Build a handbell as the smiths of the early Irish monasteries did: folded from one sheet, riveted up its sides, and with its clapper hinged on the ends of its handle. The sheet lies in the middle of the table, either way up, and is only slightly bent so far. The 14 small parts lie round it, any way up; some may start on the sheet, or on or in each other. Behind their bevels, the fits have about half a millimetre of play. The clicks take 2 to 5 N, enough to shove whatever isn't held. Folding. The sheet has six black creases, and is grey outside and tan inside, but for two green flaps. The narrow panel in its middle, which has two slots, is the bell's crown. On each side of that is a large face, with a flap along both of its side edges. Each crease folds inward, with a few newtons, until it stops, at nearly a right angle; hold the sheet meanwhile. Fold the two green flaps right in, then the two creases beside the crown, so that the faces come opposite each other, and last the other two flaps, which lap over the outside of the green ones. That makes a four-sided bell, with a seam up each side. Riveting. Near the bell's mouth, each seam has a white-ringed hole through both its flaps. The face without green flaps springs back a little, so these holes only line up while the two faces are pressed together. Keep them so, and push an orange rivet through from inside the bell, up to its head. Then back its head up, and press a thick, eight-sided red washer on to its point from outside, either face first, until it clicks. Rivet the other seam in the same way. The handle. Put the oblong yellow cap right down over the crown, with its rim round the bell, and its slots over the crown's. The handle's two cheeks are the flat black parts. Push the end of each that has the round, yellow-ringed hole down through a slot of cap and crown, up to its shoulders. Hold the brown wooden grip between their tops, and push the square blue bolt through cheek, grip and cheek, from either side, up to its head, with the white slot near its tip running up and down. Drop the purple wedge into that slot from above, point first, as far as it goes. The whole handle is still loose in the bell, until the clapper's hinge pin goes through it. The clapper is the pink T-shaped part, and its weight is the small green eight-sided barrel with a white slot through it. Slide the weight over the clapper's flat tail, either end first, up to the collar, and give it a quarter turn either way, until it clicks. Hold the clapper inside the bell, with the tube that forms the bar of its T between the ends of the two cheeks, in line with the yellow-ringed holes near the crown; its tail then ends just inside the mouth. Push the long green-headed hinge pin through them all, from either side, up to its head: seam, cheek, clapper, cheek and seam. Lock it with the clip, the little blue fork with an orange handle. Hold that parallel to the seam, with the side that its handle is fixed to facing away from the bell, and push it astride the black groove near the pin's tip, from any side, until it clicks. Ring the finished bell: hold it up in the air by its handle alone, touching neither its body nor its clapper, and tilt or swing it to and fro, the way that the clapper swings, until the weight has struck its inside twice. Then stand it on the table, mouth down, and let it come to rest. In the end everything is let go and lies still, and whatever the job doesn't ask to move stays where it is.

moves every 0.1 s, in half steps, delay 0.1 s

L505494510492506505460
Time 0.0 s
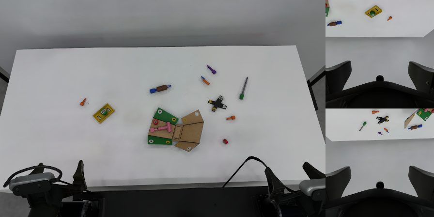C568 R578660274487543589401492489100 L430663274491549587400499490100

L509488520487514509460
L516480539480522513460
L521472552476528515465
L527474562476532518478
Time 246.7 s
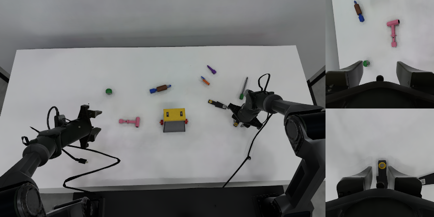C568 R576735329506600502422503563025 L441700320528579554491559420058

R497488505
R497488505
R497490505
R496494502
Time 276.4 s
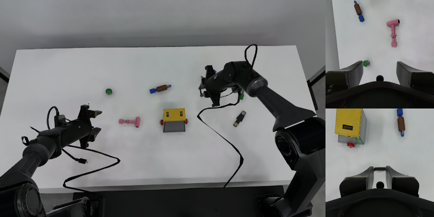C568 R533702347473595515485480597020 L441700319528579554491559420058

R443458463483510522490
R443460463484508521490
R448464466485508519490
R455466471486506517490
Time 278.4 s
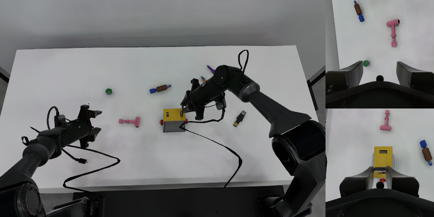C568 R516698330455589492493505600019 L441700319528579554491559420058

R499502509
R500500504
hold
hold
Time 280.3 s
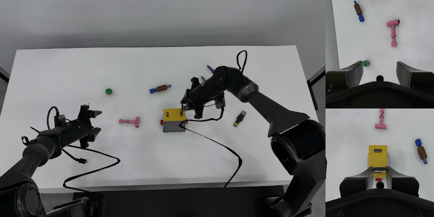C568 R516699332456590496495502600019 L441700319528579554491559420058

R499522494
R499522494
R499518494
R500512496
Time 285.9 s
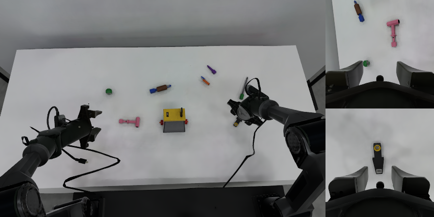C568 R577728334520595522424501565039 L441700319528579554491559420058

R517522496498496496500
R514516497
R511512498
R509508497
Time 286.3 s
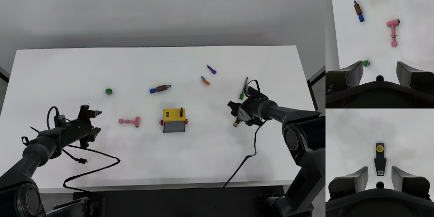C568 R578730334521595522422503563039 L441700319528579554491559420058

R508506495
R508506495
R508506495
R507504497
R504502498
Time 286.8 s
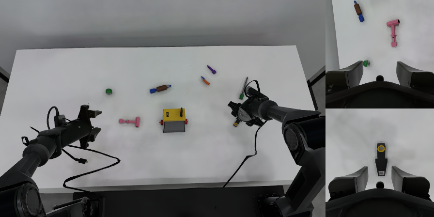C568 R579731334522595522422503563039 L441700319528579554491559420058

hold
hold
hold
R500520507500496500500 L519488519504506493476
R500540514502494501500 L538474541506512487476
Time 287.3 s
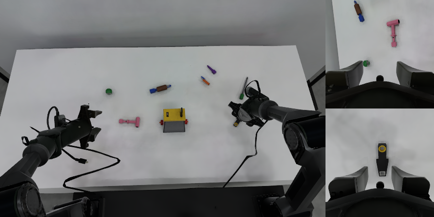C568 R579732334522595521422504563039 L441699320529579555491559420052

R500538514 L540474542506512487489
R500526514 L549470546507514485500
R500518514 L558468547505516484500
R500516514 L566462552507518481500
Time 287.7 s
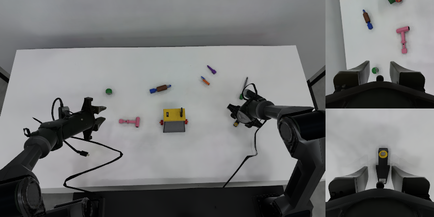C568 R580738334521595521421504561039 L446695326536575555488563423035

R499510513 L553470539505514484500
R497506515 L556470536504514483500
R497504515 L562466537504516483500
R499504513 L573460542505520482500
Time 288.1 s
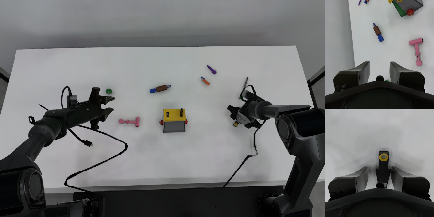C568 R580741335521595521421504561039 L455690333546570555487566426035

R499502513 L559470531503516485500
R498502511 L562470526503516485500
R499500509 L569468525502518482500
R497500508 L579460529503522481500
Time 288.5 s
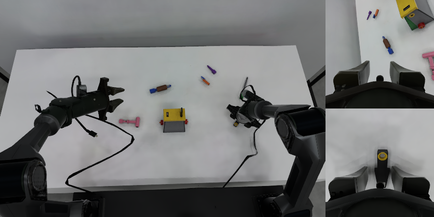C568 R580741335521595522421503561039 L464685338556565552486569429035

R497502508 L561468523503516485500
R497502508 L565468518501516484500
R498500506 L573466516501518484500
L584460518500522481500
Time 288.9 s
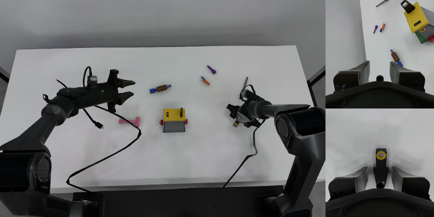C568 R580741336521595523421503561039 L474680342565560547484571432035

L566468512501518484500
R500500500500498500460 L567468507501520484500
R500500500500498500460 L575466505501522484500
R502502497498500499476 L588460504500524481500
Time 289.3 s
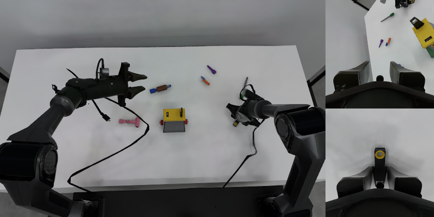C568 R579741337520595523421502561024 L486674345575553539482574435035

R502502497498500499476 L568466501500518486500
R502500497498500499476 L569468497498520484500
L575466494498522484500
L586462491498526484500
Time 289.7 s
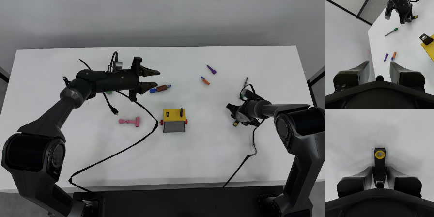C568 R579741337520595523421502561024 L495670345582548532481575437035

L568468491499520487500
L568470487499520487500
L573472483497522486500
L585468479498526484500
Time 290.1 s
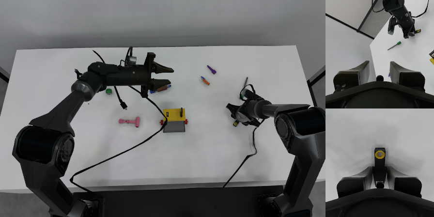C568 R579741337520595523420502561024 L506665344587543523478577439035

L565472480497520486500
R500478500 L566482483498516489500
R501456498 L574488485497514491500
R495436504502492497490 L557492489497510493500
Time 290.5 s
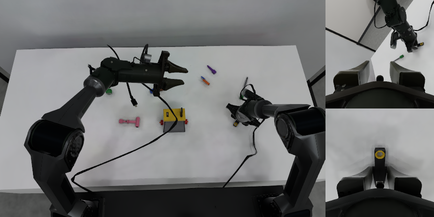C568 R579740337520595523420502560024 L517662342591538513476577441035

R489424514508482495490 L534494491498506496500
R479426522513468491490 L513494499
R471432527514458490490 L506494502
R468436527516454486490 L506496502
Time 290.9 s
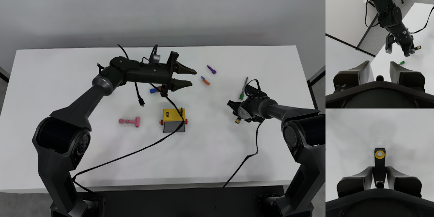C568 R578731338520594527415503553024 L522662341592537510475577442035

R468438527517452485490 L506496502
R467438526517452485490 L504496500
R466438523517450485490 L506496499
R464438522515450484490 L504498498
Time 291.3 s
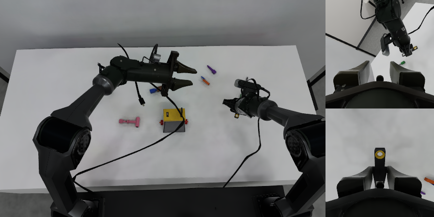C568 R573722342518590539405506530024 L522662341592537510475577442035

R464438519516452482490
R460438517518452483490
R459436519520452484490
R459436516521452482490
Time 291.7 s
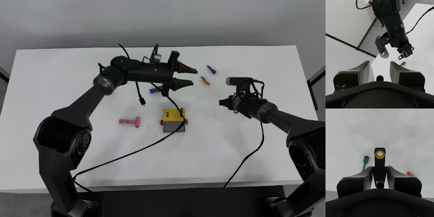C568 R568714345515586549401514506024 L523662341593536510476577441035

R454436516521452482490
R454436513521452482490
R452434512521452482490
R451434509521452482490
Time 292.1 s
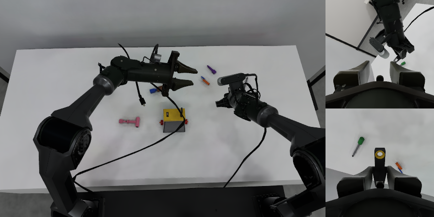C568 R562706347510580559404524483024 L523662341593536510476577441035

R451434506521452482490
R450432504522452481490
R450432501522454481490
R449432498523454479490
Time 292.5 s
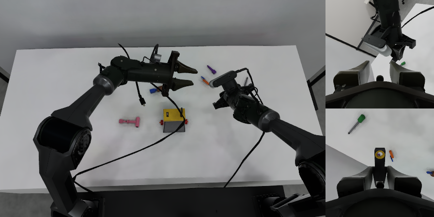C568 R556697348502573568414537463024 L523662341593536510476577441035

R450432496525454480490
R449432494525454480490
R448430493525456480490
R448430488526456478490
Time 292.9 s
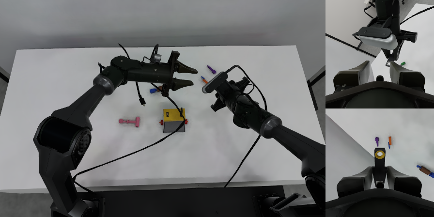C568 R549688348494566575430551450024 L523662341593536510476577441035

R449430486526456478490
R450430485526458478490
R453434484525460480490
R464448486519470486490
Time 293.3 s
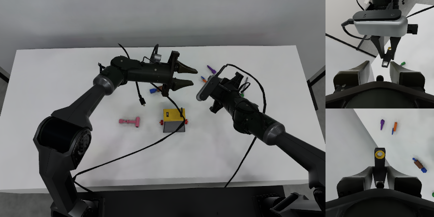C568 R542679346484558580450565443024 L523662341593536510476577441035

R469454485516474489490
R472458484515478491490
R472460484515478491490
R473462487514480493490
